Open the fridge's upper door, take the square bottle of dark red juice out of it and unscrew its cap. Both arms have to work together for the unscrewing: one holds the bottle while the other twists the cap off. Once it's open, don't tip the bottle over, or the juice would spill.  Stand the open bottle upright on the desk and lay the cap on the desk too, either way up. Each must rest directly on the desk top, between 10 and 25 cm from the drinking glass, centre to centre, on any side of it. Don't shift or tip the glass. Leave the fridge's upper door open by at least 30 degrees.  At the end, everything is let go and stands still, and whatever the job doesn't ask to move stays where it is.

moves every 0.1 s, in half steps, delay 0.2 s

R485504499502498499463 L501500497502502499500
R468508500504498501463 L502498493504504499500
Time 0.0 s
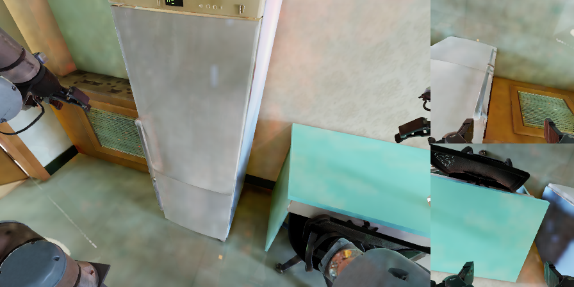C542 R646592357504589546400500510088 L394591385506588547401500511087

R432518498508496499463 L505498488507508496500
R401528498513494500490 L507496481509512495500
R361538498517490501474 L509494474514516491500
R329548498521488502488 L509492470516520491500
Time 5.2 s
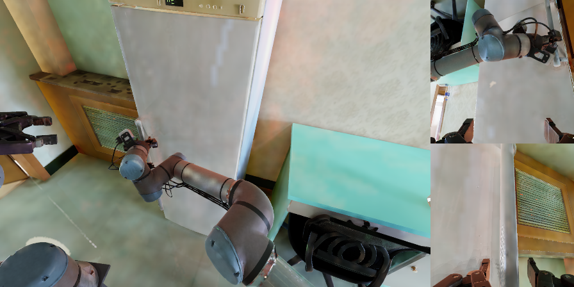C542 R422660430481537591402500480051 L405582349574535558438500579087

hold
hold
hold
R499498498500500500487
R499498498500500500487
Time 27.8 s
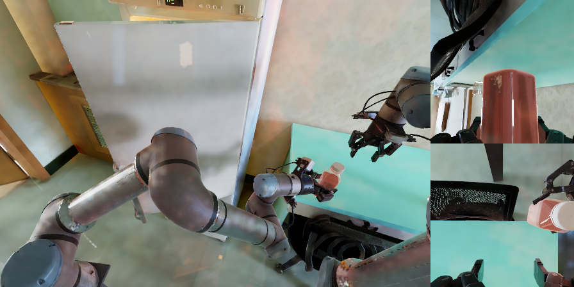C542 R642631377500600500405500531066 L622657369593526525474500596068

L611578540
L581562529
L559548521
L536532516
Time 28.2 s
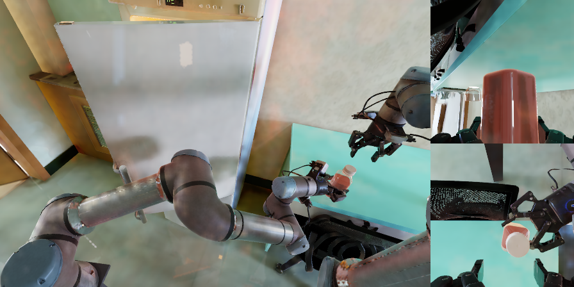C542 R642631377500600500405500531066 L641668376593526526473500596068

L520520510
L511512507
L504506505
L501504504
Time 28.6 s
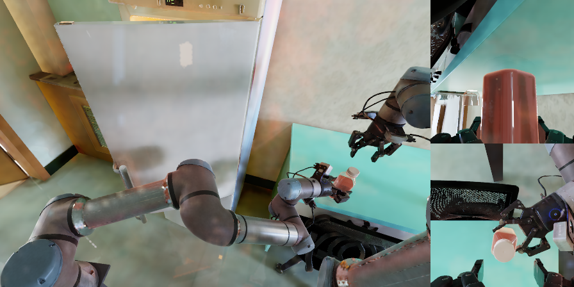C542 R642631377500600500405500531066 L646672377593526526473500596068

L499504503
L499502503
hold
hold
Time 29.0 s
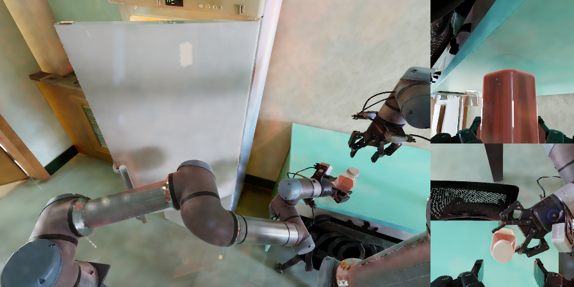C542 R642631377500600500405500531066 L647672378593526527473500596068

hold
R500510500 L500506500
R502522499 L500512500
R504550499 L500522500
R507574496 L500530500
R509596495 L500530500
R509608495 L502528499
R507604496 L502522499
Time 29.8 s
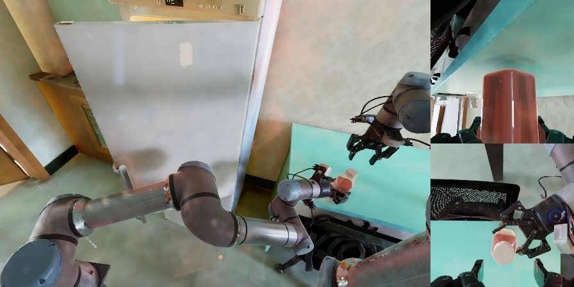C542 R642636377500600500405500531066 L646675378593526527472500596068

R505594496 L502518499
R503576497 L500512500
R504562499 L500508500
R502544499 L499506498
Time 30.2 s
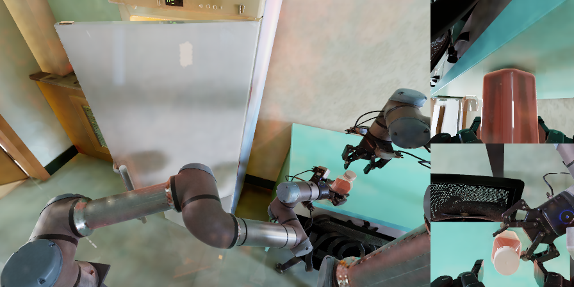C542 R643648376500600500405500531066 L647678378593526527472500596068

R502532499 L499506498
R502520499500500500460 L499506498
R502512499500500500460 L499506498
R502508499500500500460 L499506498
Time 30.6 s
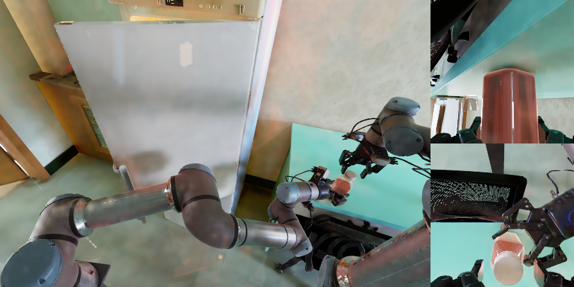C542 R643654376500600500405500531066 L647678378593526527472500596068

R502506499 L500506500
R500504500500500500460 L500506500
R500502500500500500460 L500506500
R502502499500484500461 L500504500
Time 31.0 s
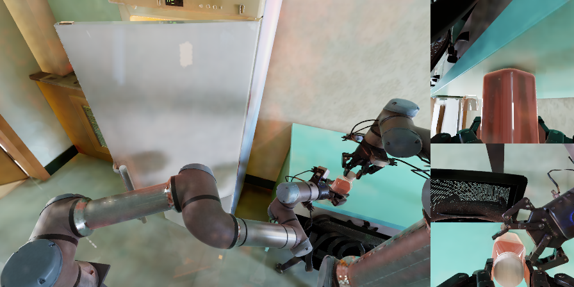C542 R643655376500600500405500531040 L646678378593526527472500596068

R502500499500466500461 L500504500
R502498499500434500461 L500504500
R500498500500406500490 L500504500
R500498500500370500490 L500504500
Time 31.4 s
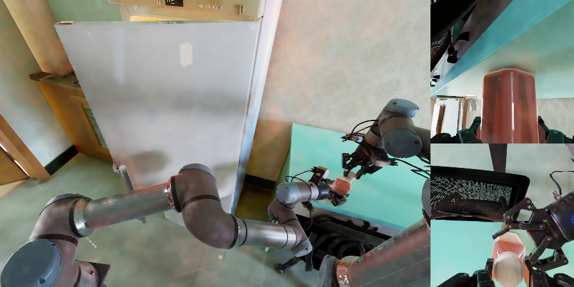C542 R643655376500600500403500525039 L646678378593526527472500596068

R500498500500342500490 L500504500
R500496500500322500490 L500504500
R500496500500310500490 L502504499
R500494500500302500490 L501504497
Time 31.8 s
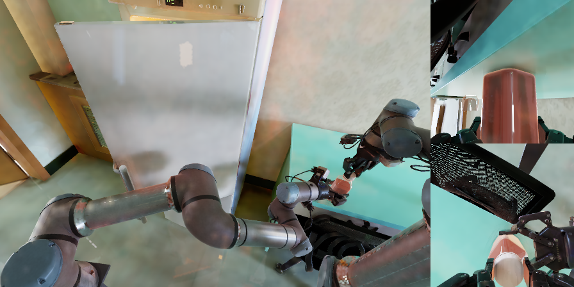C542 R644655376500600500403500477039 L646678378593526527472500596068

R500490500500294500490 L501504497
R500488500500286500490 L502504499
R500484500500278500490 L500506500
R499482498500270500490 L500506500
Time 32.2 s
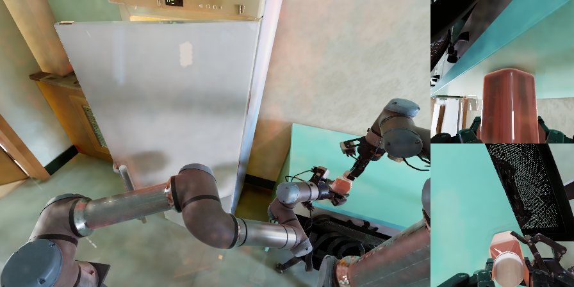C542 R644655376500600500441500419039 L646678378593526527472500596068

R499480498499262498490 L500506500
R497482499499272498490 L500506500
R499482498499280498490 L500504500
R499484498499306498490 L501504502
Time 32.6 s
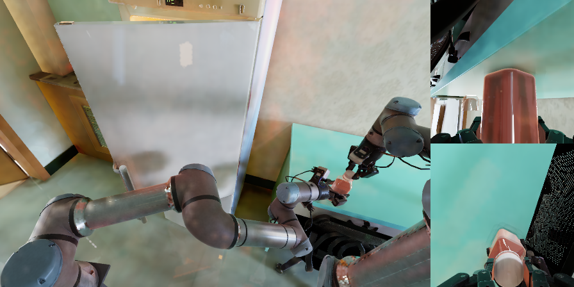C542 R644653376500600500509500400039 L647678378593526527473500596068

R499486498499334498490 L499504503
R500488500500374500490 L499504503
R500492500500414500490 L499504503
R500494500500452500490 L499504503
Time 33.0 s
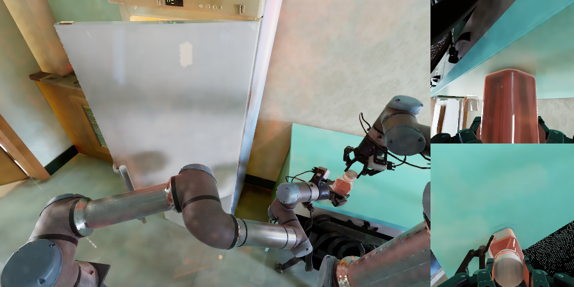C542 R643652376500600500571500430039 L647678378593526526473500596068

R501496502500476500490 L499504503
R501496502500490500490 L499504503
R501496502 L499504503
L499504503
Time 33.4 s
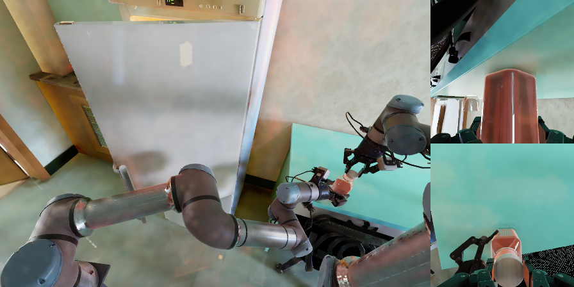C542 R643651376500600500588500452039 L647678378593526526473500596068

L499504503
L499504503
L499504503
L499504503
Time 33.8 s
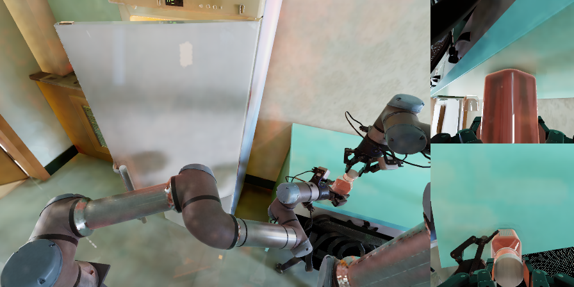C542 R643651376500600500589500454039 L647678378593526526473500596068

L499504503
R502486499 L499504503
R502472499 L499504503
R527460504 L499504503
R549450508 L499504503
